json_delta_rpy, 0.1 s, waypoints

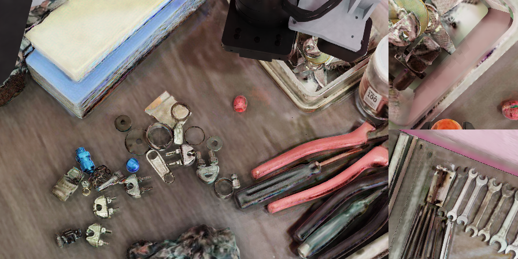R 277 -283 317, 46 -1 -89, -2 -100 0, 98. L 413 72 68, 9 -4 -100, -90 -44 -6, 16. Camera 53 -134 819, 29 25 -92, 63 -78 -1

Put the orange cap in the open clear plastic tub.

{"right": {"position": {"x": 0.0, "y": 0.1, "z": 0.1}}, "left": {"position": {"x": 29.9, "y": -29.7, "z": 11.3}, "rotation": {"roll": -4.9, "pitch": -4.0, "yaw": 14.9}, "grip": 0.10}}
